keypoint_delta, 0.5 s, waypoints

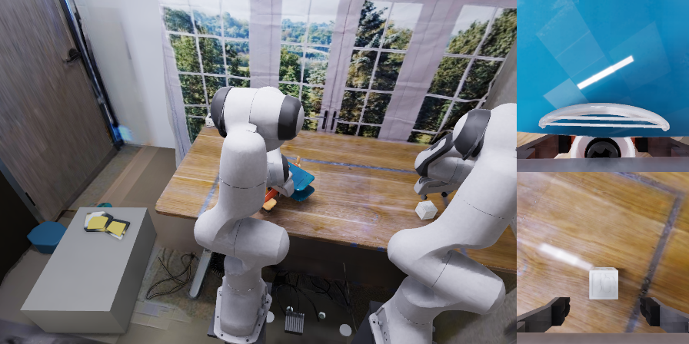R 708 908 860, 0 100 0, 99 0 17, 78. L 61 929 916, 11 99 12, 74 0 -67, 62. Camera 1025, 0 67 74, 100 0 0

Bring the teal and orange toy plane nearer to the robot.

R499499499495501500504501501 L498506506494501510511500496
